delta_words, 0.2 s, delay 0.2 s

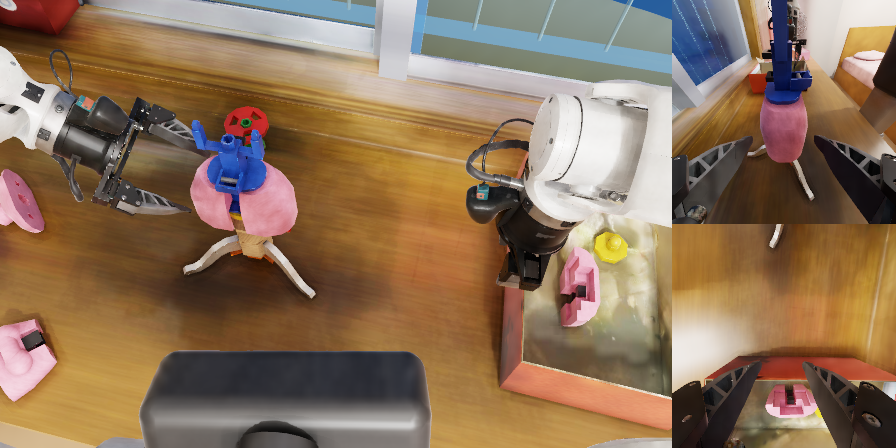R 209 698 338, -10 99 3, 16 -1 99, 55. L -195 672 443, 85 50 -17, -21 2 -98, 82. Camera 854, -1 87 49, 100 1 0

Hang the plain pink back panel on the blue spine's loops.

R right 24 down 7 near 6 tipnear 1 tipright 5 close 1 L right 0 open 1
